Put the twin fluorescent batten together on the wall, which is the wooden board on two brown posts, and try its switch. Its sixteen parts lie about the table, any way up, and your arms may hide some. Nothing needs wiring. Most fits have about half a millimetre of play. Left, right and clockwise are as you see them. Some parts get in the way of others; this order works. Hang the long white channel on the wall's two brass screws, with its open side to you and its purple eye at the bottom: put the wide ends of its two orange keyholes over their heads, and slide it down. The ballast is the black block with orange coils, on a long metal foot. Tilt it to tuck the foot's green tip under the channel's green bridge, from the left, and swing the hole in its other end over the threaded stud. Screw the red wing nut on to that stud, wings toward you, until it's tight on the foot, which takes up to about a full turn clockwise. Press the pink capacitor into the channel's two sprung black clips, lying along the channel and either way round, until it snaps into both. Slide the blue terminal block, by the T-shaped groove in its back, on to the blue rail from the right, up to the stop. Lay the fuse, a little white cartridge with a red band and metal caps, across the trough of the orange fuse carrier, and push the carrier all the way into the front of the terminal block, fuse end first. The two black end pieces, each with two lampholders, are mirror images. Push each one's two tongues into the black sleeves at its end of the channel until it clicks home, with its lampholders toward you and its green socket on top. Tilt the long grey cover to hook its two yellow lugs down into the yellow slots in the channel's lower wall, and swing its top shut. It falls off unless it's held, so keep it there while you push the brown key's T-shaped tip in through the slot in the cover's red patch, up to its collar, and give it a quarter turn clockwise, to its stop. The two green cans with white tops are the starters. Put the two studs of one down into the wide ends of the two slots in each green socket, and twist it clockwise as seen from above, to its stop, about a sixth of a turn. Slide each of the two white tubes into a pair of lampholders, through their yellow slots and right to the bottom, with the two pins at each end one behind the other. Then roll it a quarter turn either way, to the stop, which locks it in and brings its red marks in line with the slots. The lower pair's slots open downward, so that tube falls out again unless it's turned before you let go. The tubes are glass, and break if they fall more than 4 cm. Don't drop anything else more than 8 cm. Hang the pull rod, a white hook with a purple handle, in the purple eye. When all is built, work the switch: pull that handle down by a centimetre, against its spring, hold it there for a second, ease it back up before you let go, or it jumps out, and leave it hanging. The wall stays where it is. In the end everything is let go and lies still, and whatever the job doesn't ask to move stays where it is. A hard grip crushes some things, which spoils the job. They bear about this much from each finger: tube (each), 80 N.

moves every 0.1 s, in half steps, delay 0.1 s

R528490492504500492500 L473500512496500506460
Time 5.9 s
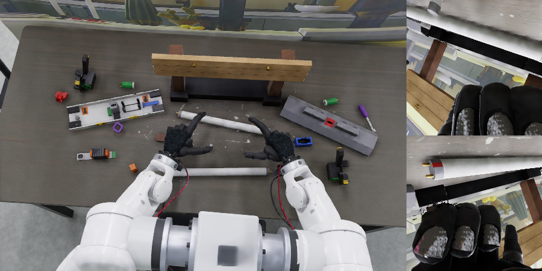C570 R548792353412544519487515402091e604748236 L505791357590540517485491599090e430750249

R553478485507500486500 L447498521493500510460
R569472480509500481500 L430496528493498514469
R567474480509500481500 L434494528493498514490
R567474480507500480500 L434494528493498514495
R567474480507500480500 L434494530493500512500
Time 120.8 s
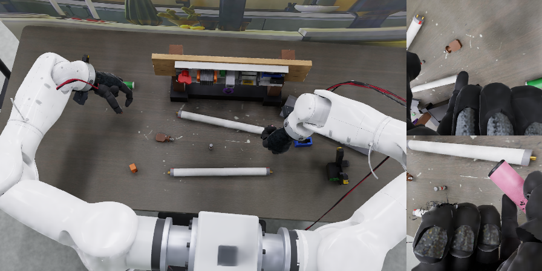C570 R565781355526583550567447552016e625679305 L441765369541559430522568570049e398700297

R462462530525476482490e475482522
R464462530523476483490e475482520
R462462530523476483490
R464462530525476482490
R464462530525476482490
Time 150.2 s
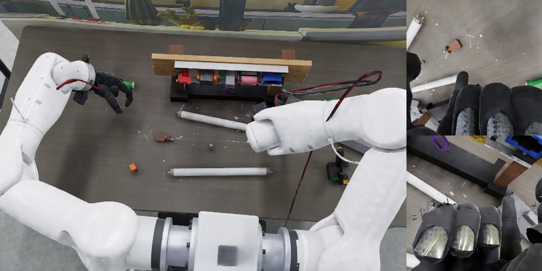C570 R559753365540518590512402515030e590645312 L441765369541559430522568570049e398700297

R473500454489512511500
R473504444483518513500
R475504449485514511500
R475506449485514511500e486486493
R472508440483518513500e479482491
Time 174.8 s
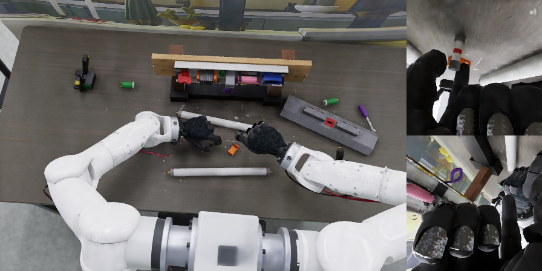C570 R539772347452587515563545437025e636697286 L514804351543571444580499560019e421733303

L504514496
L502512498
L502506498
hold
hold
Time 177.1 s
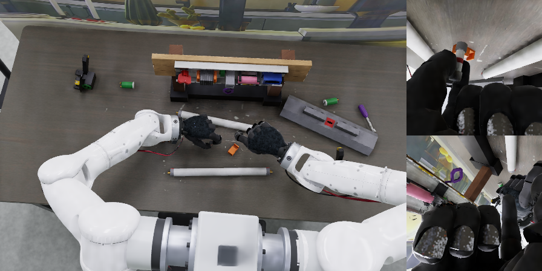C570 R539772347452587515563545437025e636697287 L515797350543571443580499560006e418731303

hold
R474514498496496504524 L506494500488496493499
R447528493493490510524 L512488501475490485499
R455522491492490508513 L510492499481492489499
R484512497 L510494497479492489499
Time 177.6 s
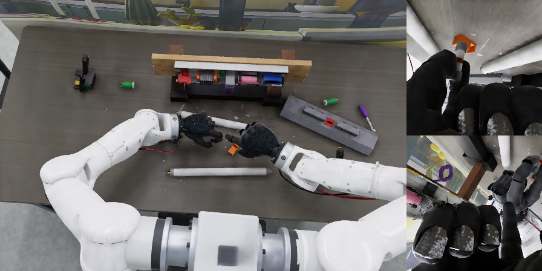C570 R532775346448585510563546438049e634700291 L516795350550561438577501563006e420732303

L516490497471488484499
L518490497469486482499
L516490495469486482499
L516488497469486482499
L516490497469488480499
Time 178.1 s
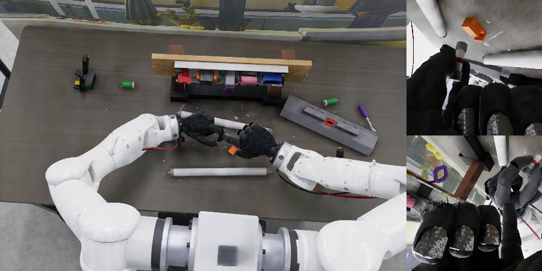C570 R532775347448585509563546438049e633701292 L520792351564537433570506571006e422734302

L518490495469488480499
L518490495469486482499
L516488495467486482499
L518490495467488482499
L512498493481494489499
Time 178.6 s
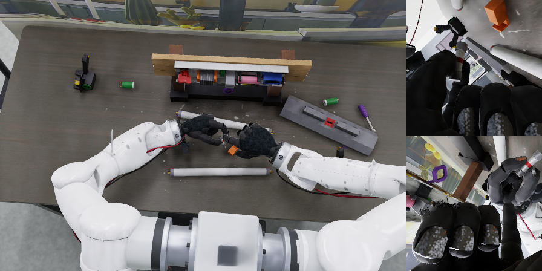C570 R532775346448585509564546438049e633701292 L524787351577501437562517577006e425738300

L510498491483494491499
L510494495481492489499
L514494493481492489499
L514494493479492487499
L512492493479492487499
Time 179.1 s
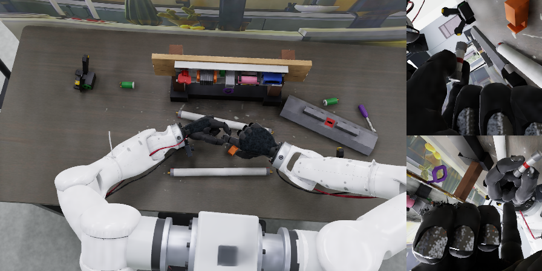C570 R532775346448585509564546438049e633701292 L526785351581486443559522578006e426740298

L514494493479492487499
L510496493488496493499
L506500494
hold
hold
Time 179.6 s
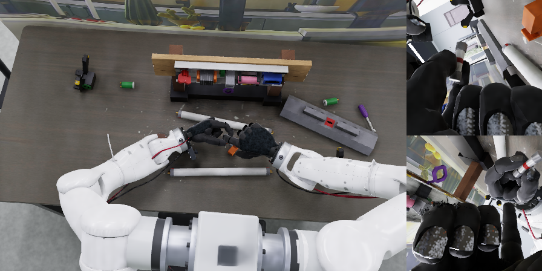C570 R532775346448585509564546438049e632701293 L528784351582475448557527578006e426741297

hold
R496514506
R491528513
R495522510
R497520510
R495522512
R495524512502502500500
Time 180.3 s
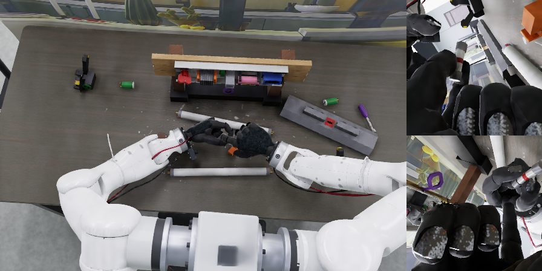C570 R530781349448585509564546438049e630704296 L528784350582475448557527577006e426741297

R496512508
R498510504
R496510506
R496514508
R496514508
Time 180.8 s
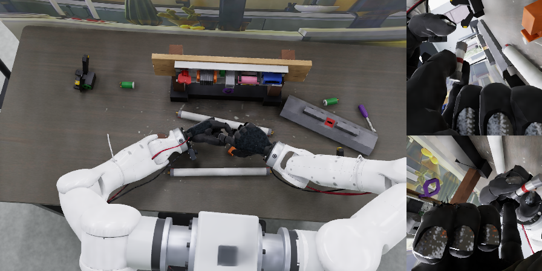C570 R529784350448585509563546438049e627706298 L528784350582475448557527577006e426741297

R498514508
R498510506
R500504504
hold
hold
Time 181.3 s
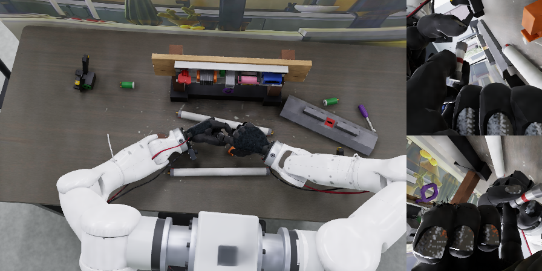C570 R528786351448585509563546438049e626708299 L528784350582475448557527577006e426741297

hold
R500500500500500500460
R500500500500500500460
R502500502500500500468
R502500502500500500468
R502500502500500500468
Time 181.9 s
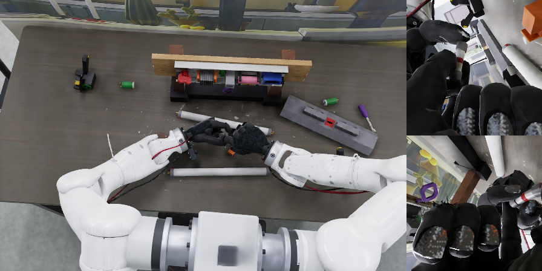C570 R528786351447585509563546438036e626708299 L528784350582475448557527577006e426741297

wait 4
L500500500500500500518
L500500500500500500518
L500500500500500500511
R496500498
R496500498
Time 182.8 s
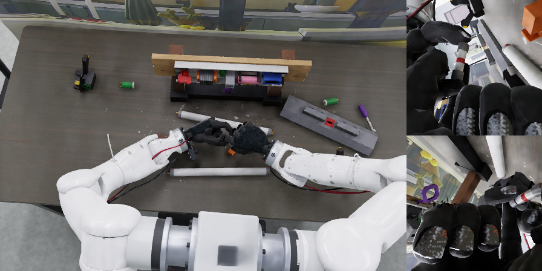C570 R529786352448585510563546438036e626708299 L528784350582475448557527577017e427741297

R498500498
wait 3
L488510505
L477520509
L473524514
L485514511
L490508509
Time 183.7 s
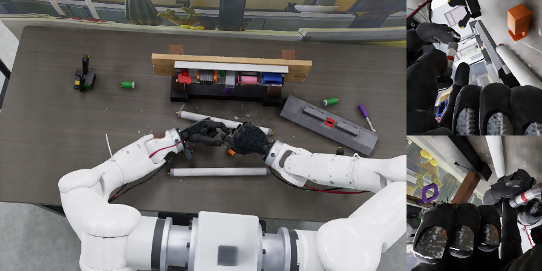C570 R529786352447585509563546438036e626708299 L524787352582475448557527577017e427742297

L490506509
L488510509
L488508509e508508494
L488508507e510510491
L488508509
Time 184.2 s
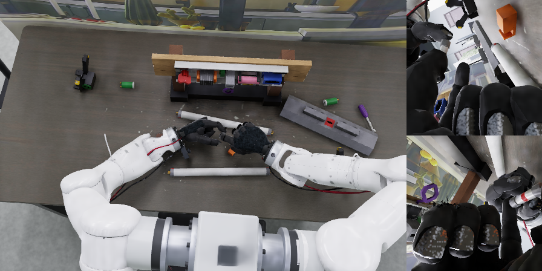C570 R529786352447585509563546438036e626708299 L522789353582475448558527577017e429742297

L490510507
L494504504
L498500504
hold
hold
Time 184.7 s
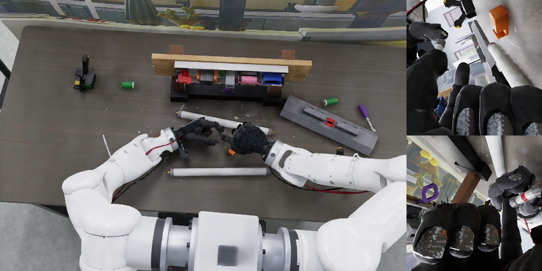C570 R529786352447585509563546438036e626707299 L520791354582475448557527577017e428742296

L500498502
L500498502
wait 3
R504510502495498490490 L472488508506496506500
R510522503489496481490 L445478511515492513500
R510518505489494483490 L441480512515490513500
R510516507487494483490 L444480505513492513500
R515522509485496477490 L440478504515492517500
R511518509489496481490 L442480507515492515500
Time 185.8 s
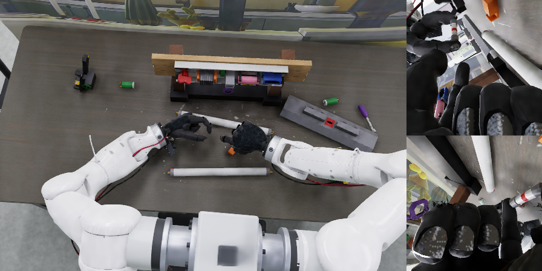C570 R531792352463593497572527436036e625704302 L506786357588492453548523585017e417736292

R511518509489494483490 L446478505515492513500
R512522507487494481490 L446480505515492513500e460474470
R513518511489496481490 L444482507513492513500e464474472
R506508508495498488490 L470490502506494508500
R506506506496498492490 L476492501506496506500
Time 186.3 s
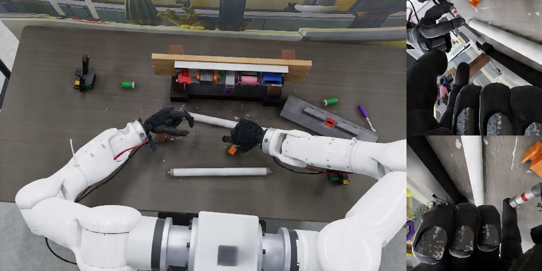C570 R533796353475596487577512437036e622701306 L495781359591505458541518590017e408730287

R508510504493498490490 L476494499506498506500
R508510506495498490490 L470492504506496508500
R506508506496498492490 L478494501504496508500
R504508504496500494490 L482496499504498506500
R504506504498500494490 L486498499
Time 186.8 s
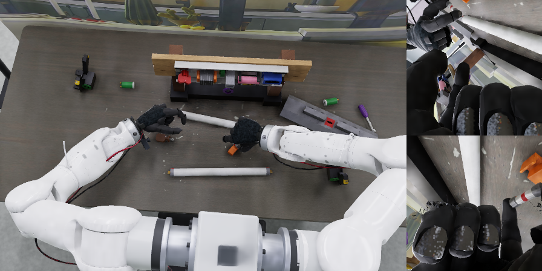C570 R535799354482597483579504438036e621700308 L489779360591512461537515592017e404726285

R504504502498498494490 L486498499504498504500
R504504504496498494490 L484496501504496504500
R504504506496500494490 L484496499502498504500
R504502504e500504498 L490500499
Re504506496 L496502498
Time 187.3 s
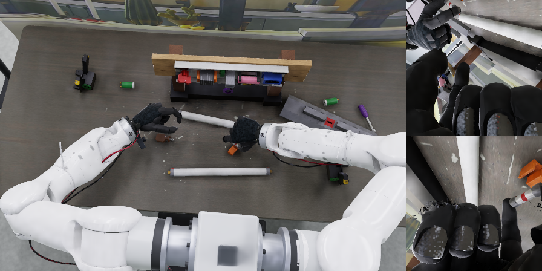C570 R535800354486597480579498439036e619700309 L486778361592515463535514593017e402724284

hold
hold
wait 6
R500508500
R500516500
R498518500
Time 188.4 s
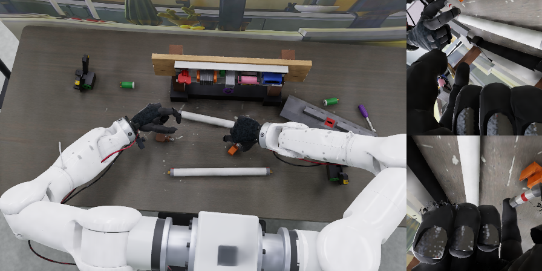C570 R536801354487597479579498439036e619701309 L486778360592516463535514593017e402724284

R498516500
R498516500
R500518500
R500514498
R500508498
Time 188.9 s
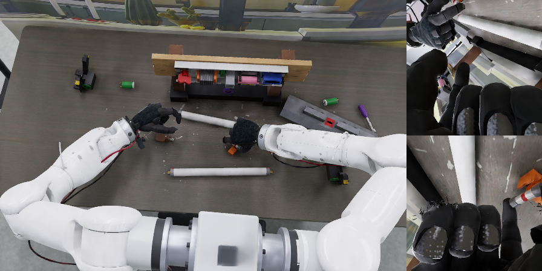C570 R536804354487597479579498439036e618703309 L486778360591516463535514593017e402724284

hold
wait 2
R500504500
R500508500
R500510500
R500508500
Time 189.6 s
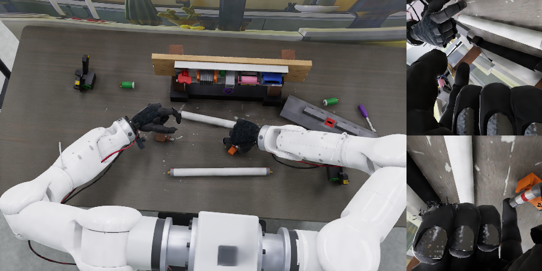C570 R535806354487597480579498439036e617704310 L486778360591516463535514593017e402724284

R500508500
R500508500
R500508500
R500508500
R500510500
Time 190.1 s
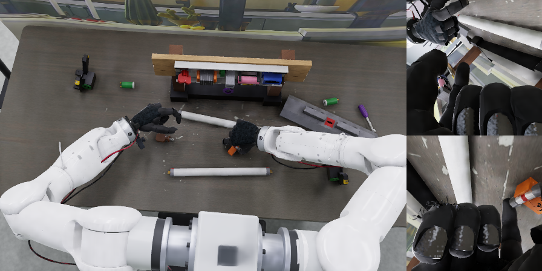C570 R535808354487597480579498439036e617705310 L486778360591516463535514593017e402724284

R502510500
R502510500
R502510498
R502508498
R502506498
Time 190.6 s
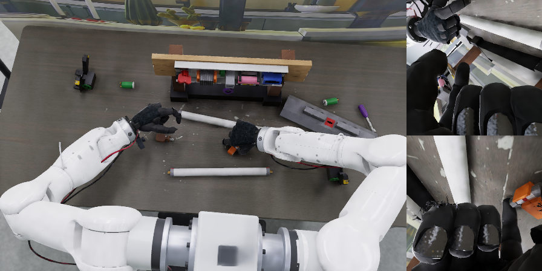C570 R535809355486597480579499439036e616706310 L486778360591516463535514593017e402724284

R502504498
R502504498
R502504498
R502504498
R502504498
R502504498
R502504498
R502502498
hold
R502502498
R502502498
R502502498
R502502498
R502502498
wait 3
R502502498500502500514
R502502498500502500511
R502502498498500500511
hold
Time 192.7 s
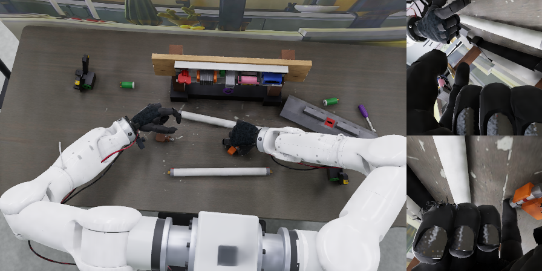C570 R536809355486597480579498438040e616706310 L486778360591516463535514593017e402724284

hold
hold
hold
hold
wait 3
R503462486
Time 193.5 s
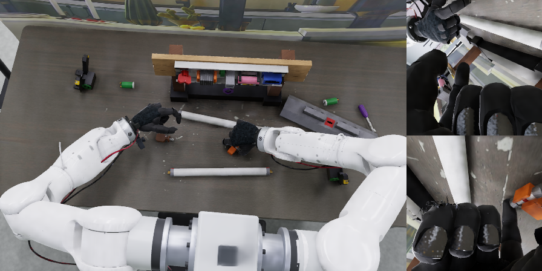C570 R536809355486597480579498439040e617705309 L486778360591516463535514593017e402724284

R508422473
R492430474514500493500
R477462477525500484500
R466488468527500482500
R464498470527500482500e481514513
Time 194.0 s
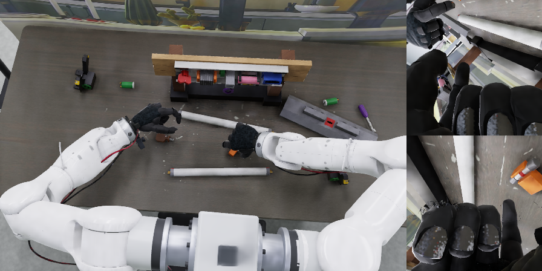C570 R535799349495599491578498437041e621700308 L486778360591516463535514593017e402724284

R475500479513498491500e488514509
R477500479512498493500
R479500491517500489500
R473502480515500489500
R485502487510500495500
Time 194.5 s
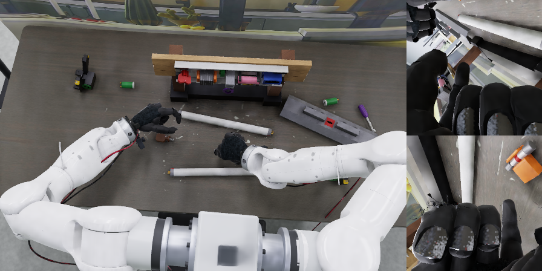C570 R530800345508599507578499437041e616702311 L486778360591516463535514593017e402724284

R487500489506500496500
R490502493510500493500
R481500489512498493500
R485502487510500493500
R483500487510500493500
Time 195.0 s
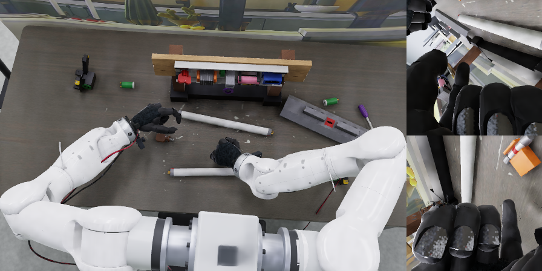C570 R527800343515597517578499437041e611704315 L486778360591516463535514593017e402724284

R489500491506500498500
R494500494
hold
hold
hold
R508514508500500500481
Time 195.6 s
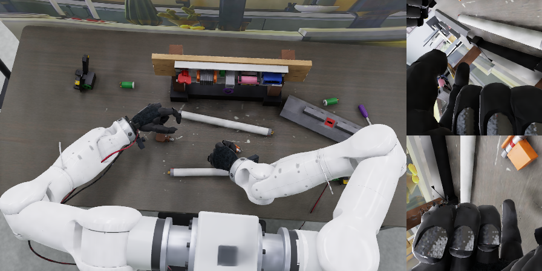C570 R526801342516597520578500437041e608705316 L486778360591516463535514593017e402724284

R519526513500500500481
R525530515500500498492
R516518507
R510514507
R509516510
